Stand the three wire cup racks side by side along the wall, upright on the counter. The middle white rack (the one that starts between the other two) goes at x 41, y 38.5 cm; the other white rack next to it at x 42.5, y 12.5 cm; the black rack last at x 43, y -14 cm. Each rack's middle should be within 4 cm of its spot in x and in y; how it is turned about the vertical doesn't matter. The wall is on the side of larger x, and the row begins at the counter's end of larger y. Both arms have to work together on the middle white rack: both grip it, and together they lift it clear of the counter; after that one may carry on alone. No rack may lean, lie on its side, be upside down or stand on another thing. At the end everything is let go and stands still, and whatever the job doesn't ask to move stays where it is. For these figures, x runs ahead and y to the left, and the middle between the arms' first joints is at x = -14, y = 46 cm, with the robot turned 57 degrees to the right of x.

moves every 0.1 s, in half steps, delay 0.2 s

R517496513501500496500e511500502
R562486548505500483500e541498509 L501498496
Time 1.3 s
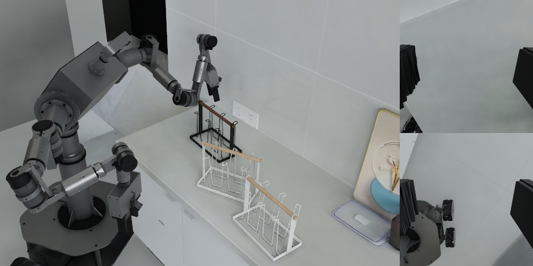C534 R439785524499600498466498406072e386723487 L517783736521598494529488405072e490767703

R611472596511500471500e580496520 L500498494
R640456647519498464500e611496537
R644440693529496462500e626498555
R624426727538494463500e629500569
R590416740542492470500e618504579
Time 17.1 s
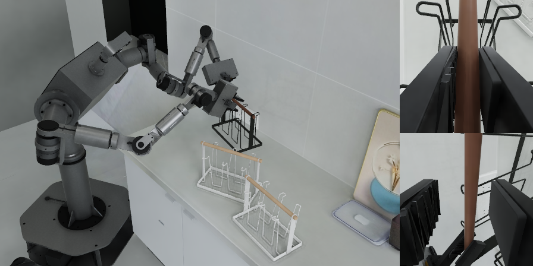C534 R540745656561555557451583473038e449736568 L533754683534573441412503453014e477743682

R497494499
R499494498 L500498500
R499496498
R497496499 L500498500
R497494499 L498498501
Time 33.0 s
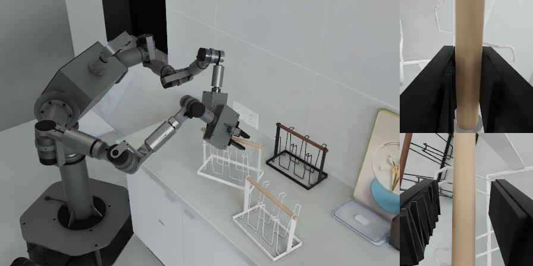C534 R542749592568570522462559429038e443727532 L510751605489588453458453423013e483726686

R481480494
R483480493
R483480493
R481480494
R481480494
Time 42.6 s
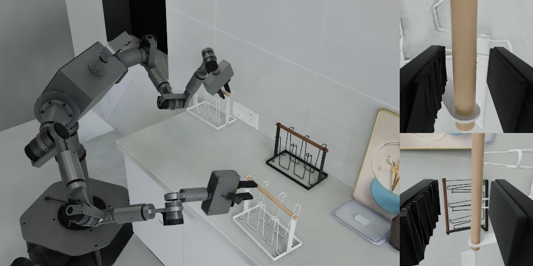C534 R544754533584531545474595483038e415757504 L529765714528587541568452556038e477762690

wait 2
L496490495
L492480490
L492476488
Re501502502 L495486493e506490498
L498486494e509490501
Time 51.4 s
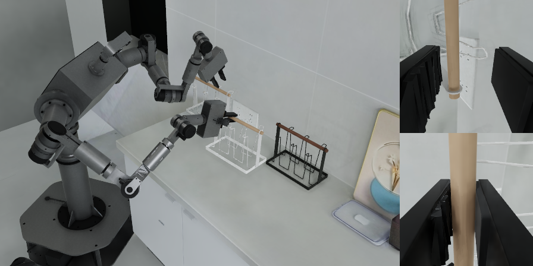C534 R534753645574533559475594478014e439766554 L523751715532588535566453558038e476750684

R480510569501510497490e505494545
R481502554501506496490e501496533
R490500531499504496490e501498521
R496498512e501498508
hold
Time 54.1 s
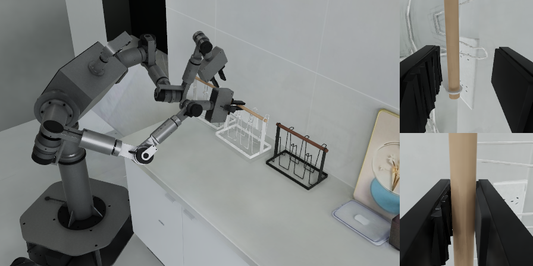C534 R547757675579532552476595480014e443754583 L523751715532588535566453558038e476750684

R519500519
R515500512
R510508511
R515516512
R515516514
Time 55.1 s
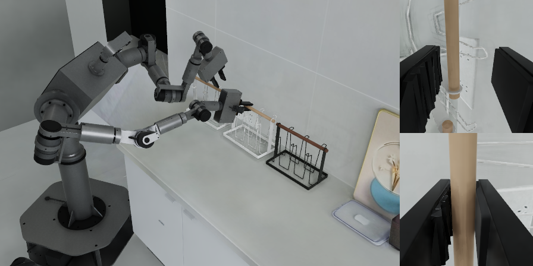C534 R556762682579532552475595480014e442745595 L523751715532588535566453558038e476750684

R500518500500500500524
R500506500500500500524
R500502500500500500507
hold
hold
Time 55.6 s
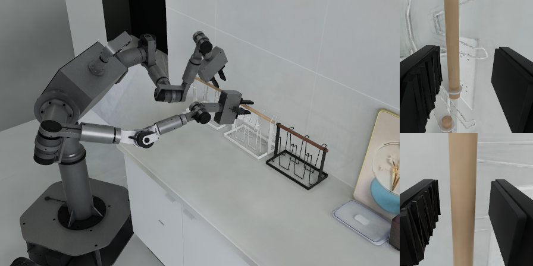C534 R556764682579531553477595480038e441746595 L523751715532588535566453558038e476750684

hold
R489498493
R480494486
R478494485
R480496486
R483496487e505514466
R483496487e506510468
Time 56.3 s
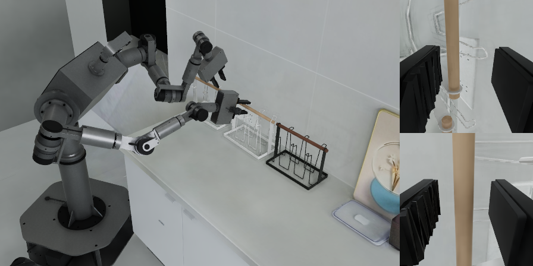C534 R551762680579531553477595480038e442751589 L523751715532588535566453558038e476750684

R485496486
R486498490
R488498491
R488498491
R492498494
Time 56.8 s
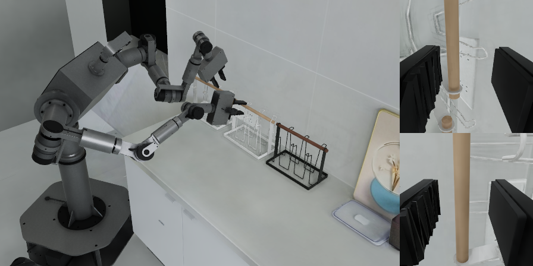C534 R547761677579531553477595480038e443754583 L523751715532588535566453558038e476750684

R492488494
R491478493
R491476493
R491476493
R494484496
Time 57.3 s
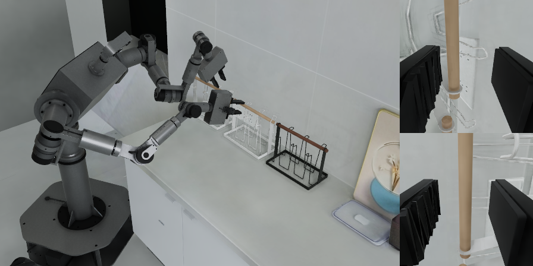C534 R544758675579531553476595480038e443755580 L523751715532588535566453558038e476750684

R499494498
R500498500
hold
hold
hold
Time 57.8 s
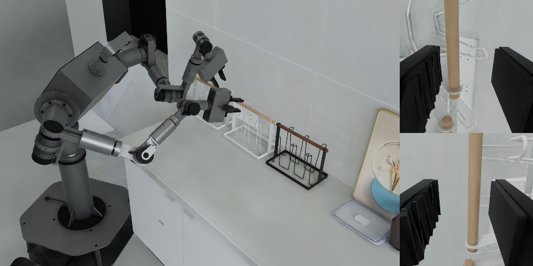C534 R544756674579531552476595480038e443755579 L523751715532588535566453558038e476750684

hold
hold
hold
hold
hold
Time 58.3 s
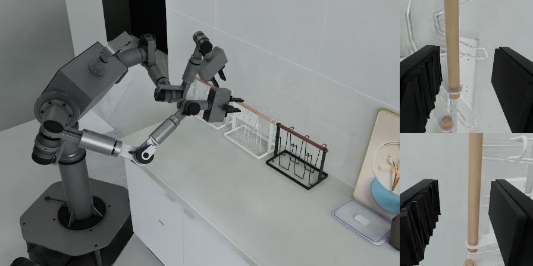C534 R544756674579531552476595480038e443755579 L523751715532588535566453558038e476750684

hold
hold
hold
hold
hold
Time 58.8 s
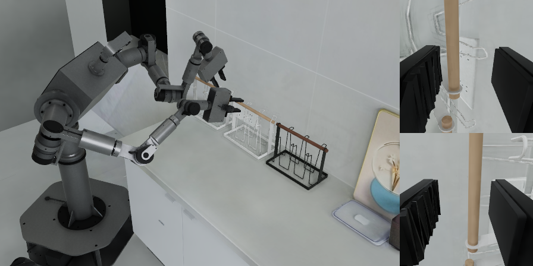C534 R544756674579531552476595480038e443755579 L523751715532588535566453558038e476750684

done
